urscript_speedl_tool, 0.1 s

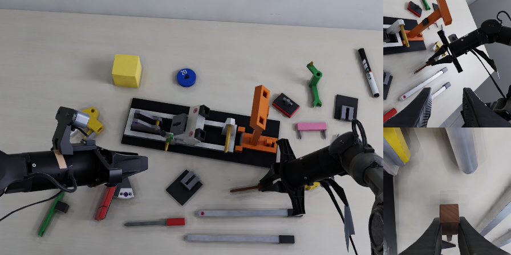R 171 910 264, -56 83 -4, 12 4 -99, 15. L -95 654 230, 83 49 26, 55 -72 -43, 31. Camera 951, 0 91 41, 100 0 0

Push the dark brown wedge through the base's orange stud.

speedl(in_tool([-0.003, 0.009, -0.040, -0.06, 0.14, -0.70]), a=5) # right
rq_move(255) # right
speedl(in_tool([0.000, 0.000, 0.000, 0.00, 0.00, 0.00]), a=5) # left
rq_move(174) # left
